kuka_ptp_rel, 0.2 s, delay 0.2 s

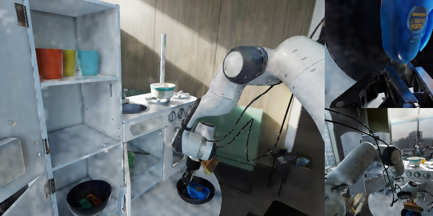R joints -19 51 4 -112 37 171 -69, 570 -175 55, 17 9 -98, -26 96 4, 23. Camera 56 490 677, 71 -66 -26, -67 -74 4

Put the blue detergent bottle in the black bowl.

PTP_REL {A1 -0.05, A2 0.16, A3 0.07, A4 0.11, A5 -0.01, A6 0.11, A7 0.00}
GRIP(0.2)
